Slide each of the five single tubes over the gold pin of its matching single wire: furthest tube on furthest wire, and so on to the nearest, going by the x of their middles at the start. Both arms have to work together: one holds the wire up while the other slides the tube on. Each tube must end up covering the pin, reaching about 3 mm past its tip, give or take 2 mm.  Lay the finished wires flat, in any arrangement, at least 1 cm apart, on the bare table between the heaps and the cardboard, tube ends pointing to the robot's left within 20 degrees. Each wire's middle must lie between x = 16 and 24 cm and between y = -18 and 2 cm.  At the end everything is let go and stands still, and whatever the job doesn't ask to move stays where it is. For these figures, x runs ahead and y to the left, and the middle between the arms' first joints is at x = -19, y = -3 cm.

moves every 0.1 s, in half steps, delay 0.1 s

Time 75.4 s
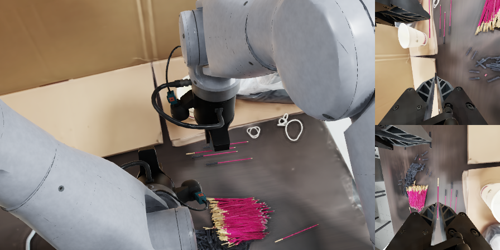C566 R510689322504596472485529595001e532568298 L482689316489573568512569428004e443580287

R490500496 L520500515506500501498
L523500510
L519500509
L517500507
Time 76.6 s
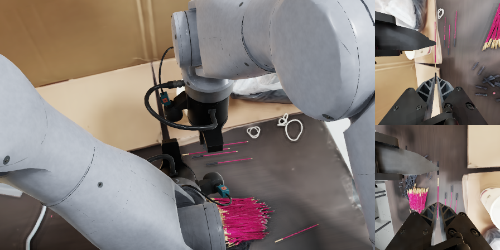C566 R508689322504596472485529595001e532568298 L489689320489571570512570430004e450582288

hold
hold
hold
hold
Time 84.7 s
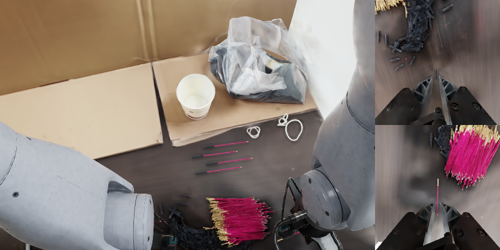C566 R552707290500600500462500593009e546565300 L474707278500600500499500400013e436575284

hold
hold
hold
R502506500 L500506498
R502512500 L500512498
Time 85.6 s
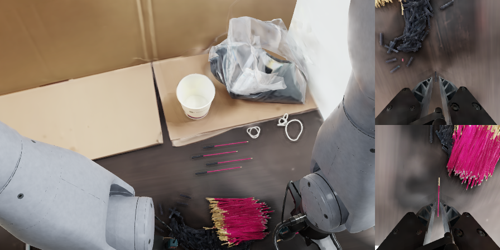C566 R552710290501600500462500593009e546568301 L474710278500600501499501400013e436577285

R498508502500500502491 L500508498500498500488
R498504500500502502491 L500502500500498500488
hold
hold
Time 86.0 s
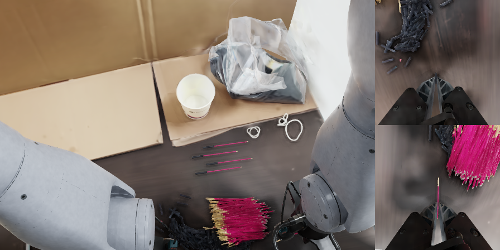C566 R552711290500600500463500593000e547568301 L474711278500600500500500400004e436577285

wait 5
R499474506 L501482506502500500498
R498448510 L500464510506498501498
R493438531498502498500 L501458520514496500498
R490440547494504497500 L502462525518496501498
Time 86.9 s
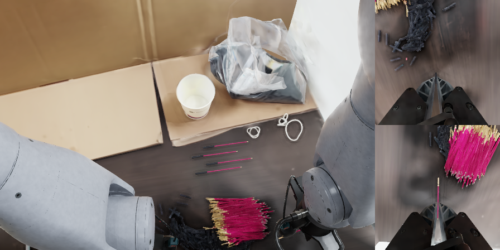C566 R552703291501600497464503593000e547562298 L474706280499600506501506400004e436574284

R484442558494506499500 L502466523518496501498
R479454565492508499500 L504470527520498501498
R472466570492508499500 L503474529520496501498
R467470574492508497500 L503476529518496501498
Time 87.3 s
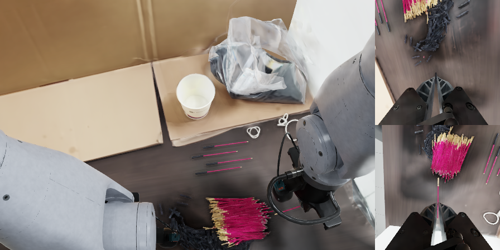C566 R549694302502599490470511595001e546554295 L475700286498598521504521402004e434571283

R478482545 L501484516510498502498
R469488541496502499500 L503486519512498502498
R459488542490506498500 L505484531518496501498
R448488558490508498500 L507484532518498501498
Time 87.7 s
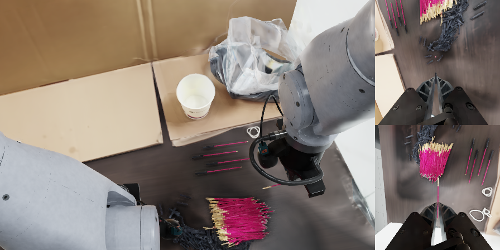C566 R543691312503599484475517595001e545555295 L475696292496595532506532405004e434571282

R468494535494504499500 L504490515510500500498
R459498526496504497500 L506492515510498500498
R443498523490508496500 L505488529516496501498
R428498533488506498500 L509488534518496501498
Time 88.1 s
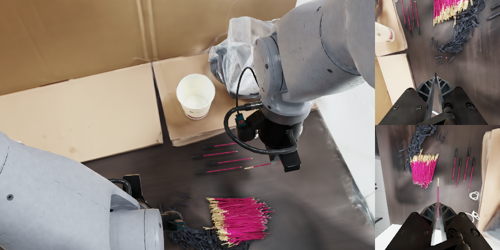C566 R534689318504597477481523595001e541559296 L476694298495591542507542410004e435572283

R456500519494502499500 L505492519510498502498
R453502513498502500500 L509494520512498502498
R438500508494504499500 L511490534518496501498
R431500511494502499500 L513492533518498501498
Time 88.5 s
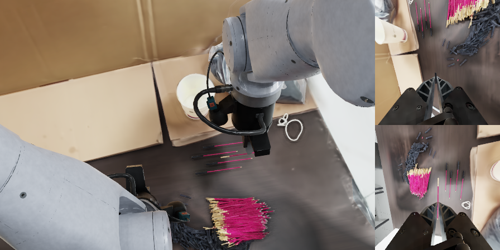C566 R523689322504596472485528595001e537564298 L477692304493585552509552415004e437574284

R436502506 L515490541522496502498
R435502501 L521490546526494502498
R458500497 L516496527516496501498
R474500496 L519500521510498500498
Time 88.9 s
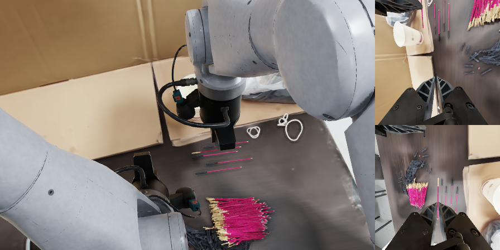C566 R512689323505596472485529595001e532568298 L480690312490576564511565425004e441579286

R480500497 L521496530514498500498
R478500496 L526496529512498500497
R488500496 L524500516
R494498497 L522498512
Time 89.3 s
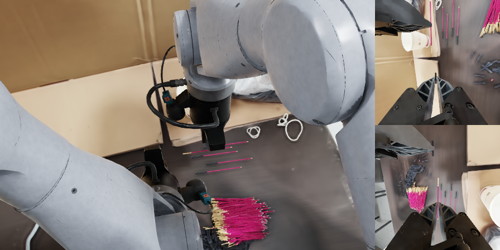C566 R509689323505596472485529595001e530569297 L484689318489571570511571430004e445582287

R496498497e512500504 L519498509
R496498497e512500504 L517500507
R496500497 L513500504
L514500502
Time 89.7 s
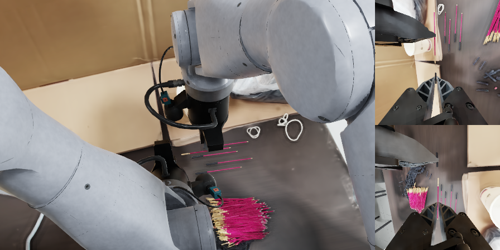C566 R509689322505596471485529595001e531569298 L487689319489571570511571430004e447582288

L514500502
L514500500
L508500499
hold
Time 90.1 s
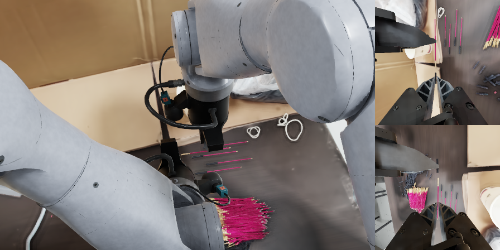C566 R509689322505596471485529595001e531569298 L489689320489571570512571430004e449583288

hold
hold
L502502500
L504502501
L504502501
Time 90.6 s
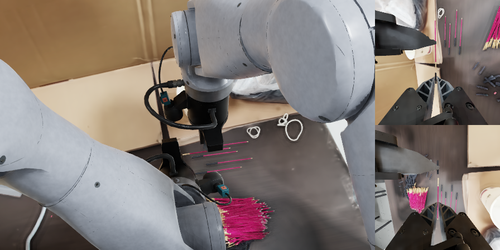C566 R509689322505596471485529594001e531569298 L489689320489571570511571430004e449583288

L504502501
L504502501
L504500501
L504500501
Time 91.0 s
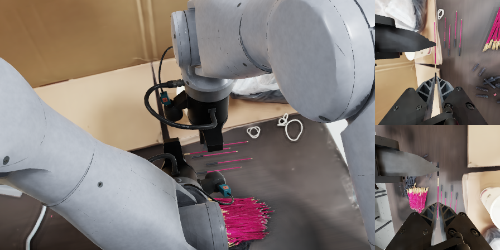C566 R509689322505596471485529594001e531569298 L490689320489571570511571430004e450583288

L506502501
L506502501
L504500499
L504500501
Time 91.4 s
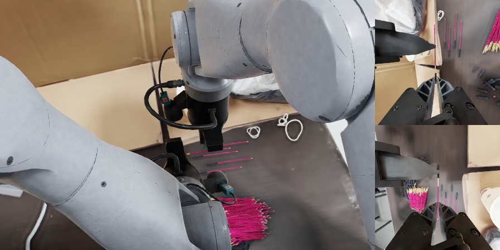C566 R509689322505596471485529594001e531569298 L491690320489571570512571430004e450584288

L504500501
hold
L504500501
Le510496500
Le510494500
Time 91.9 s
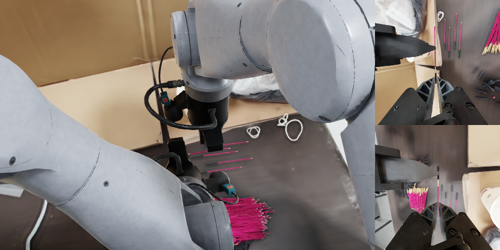C566 R509689322505596471485529594001e531569298 L492690320488571570512570430004e451584288

hold
hold
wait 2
L504500501
L508500501
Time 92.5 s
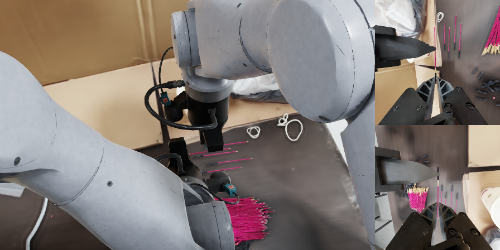C566 R509689322505596471485529594001e531569298 L492690320488571570511570430004e452583288

L514500502
L516500503
L512500502
L510500502
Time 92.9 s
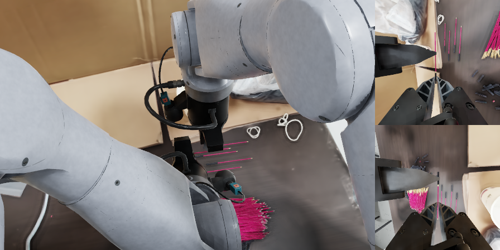C566 R509689322505596471485529594001e531569298 L494690321489571570511571430004e454583288

L510500500
L508500499
L506500501
L504500501
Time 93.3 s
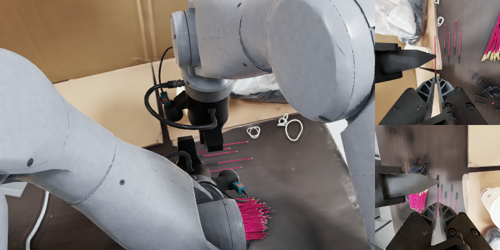C566 R509689322505596471485529594001e531569298 L496690321488571570512571430004e454584288

hold
hold
hold
L502500500
L502500500
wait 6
L502500500500500500514
L500500500500500500509
L500500500500500500505
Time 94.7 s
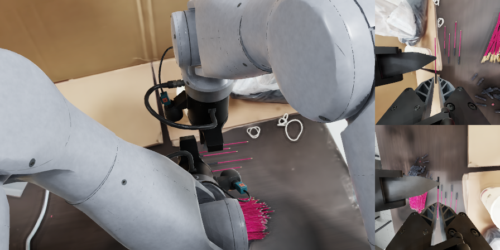C566 R509689322505596471485529594001e531569298 L496690321489571570511571430013e455584288

hold
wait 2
L495494493
L492488487
R523504498506500501500 L482486489
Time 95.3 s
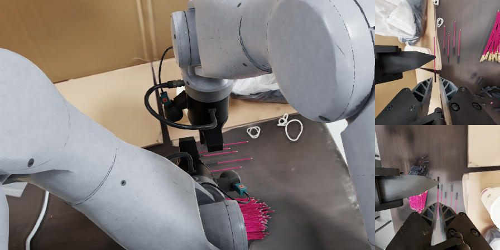C566 R509689322505596471485529594001e532568298 L495689319488571569511570430013e454583288

R545510497510500502500 L473486493
R557524487518500503500 L462486496
R558538481526500504500 L458486495498502502500
R547530475518500501500 L466490494
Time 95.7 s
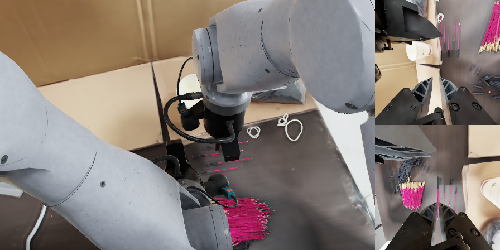C566 R517695321502599485484515598001e535565298 L489686318489572569511570429013e449579287

R534540479518502501500 L463490494492502501500
R525556486526500504500 L455490489484506501500
R522544479514500502500 L462488498489504502500e476460488
R513536480 L462490496491502503500e478460484
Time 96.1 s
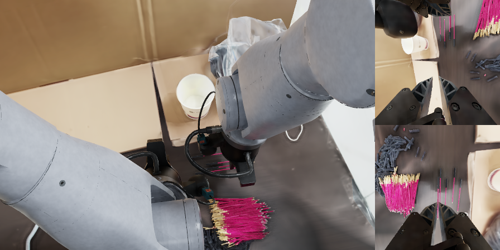C566 R522703318500600499484501599001e538566298 L482685316490577563508564423013e442572285

R507542497 L455492489486506502500
R507536497 L447490489483506503500
R505524497 L445490491483506503500
R502512500 L451492490485506504500
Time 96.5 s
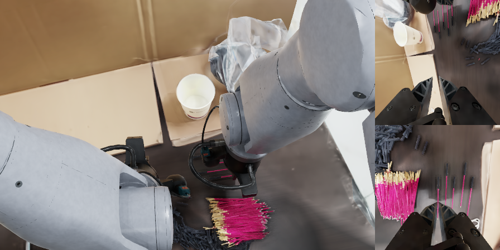C566 R523710317500600499484500599001e538570300 L474684313493584553502554416013e436564281

R504506501 L455492490488504502500
R504502501502500498514 L463494492490504500500
R504500501502500498509 L465494492489502502500
R504486499500500500505 L473496493491502503500
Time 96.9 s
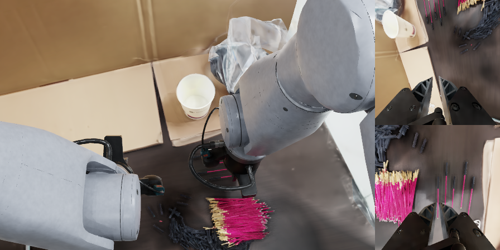C566 R523710317500600500484500599010e538570300 L466684310493589545499545411013e432558277

R504470503 L478496496494502501500
R508448512 L483498495
R515434517 L488496498498500500500
R512450516 L494498499
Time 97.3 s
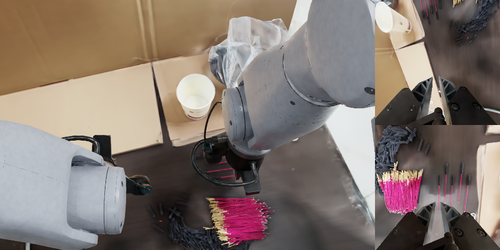C566 R524701318500600499484501599009e539564298 L462683309493590542498542409013e431556275

R517460519
R521462518
R523462522
R514476514
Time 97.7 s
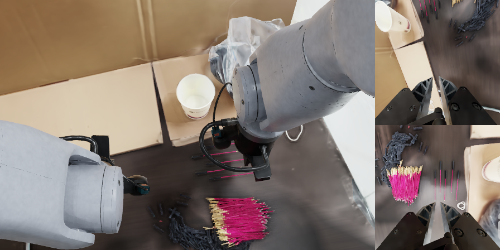C566 R528694321500600500484500599009e541558296 L462683309493590542498542409013e431556275

R512482512
R512484512
R514484512
R510486512
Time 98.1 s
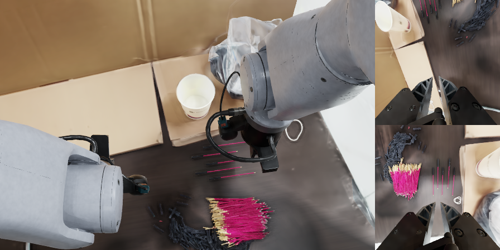C566 R530691323500600500484500599009e543555295 L462683309493590542498542409013e431555274

R511488510
R511488510
R510488512
R510490512
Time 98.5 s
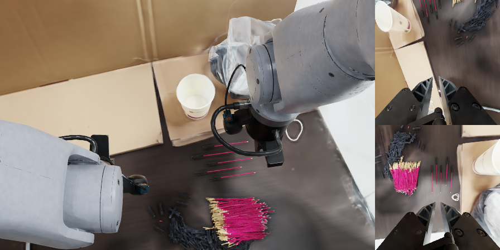C566 R531688325500600500484500599009e544554294 L462683309493590542498542409013e431555274

R507494507
R504498503
hold
hold
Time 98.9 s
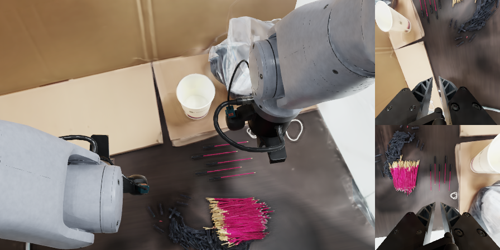C566 R532688326500600500484500599009e544553294 L462683309493590542498542409013e431555274

hold
hold
hold
hold
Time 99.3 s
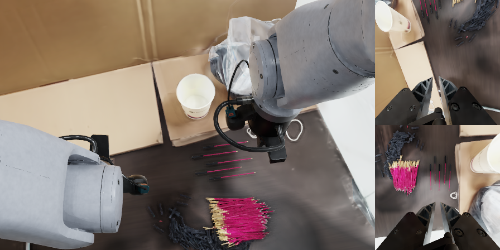C566 R532688326500600500484500599009e544553294 L462683309493590542498542409013e431555274

hold
hold
hold
hold
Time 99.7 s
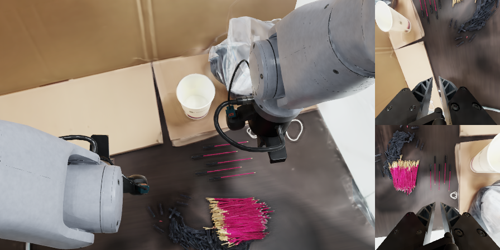C566 R532688326500600500484500599009e544553294 L462683309493590542498542409013e431555274

hold
hold
hold
hold
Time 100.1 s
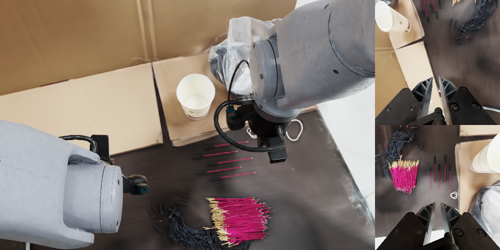C566 R532688326500600500484500599009e544553294 L462683309493590542498542409013e431555274

done
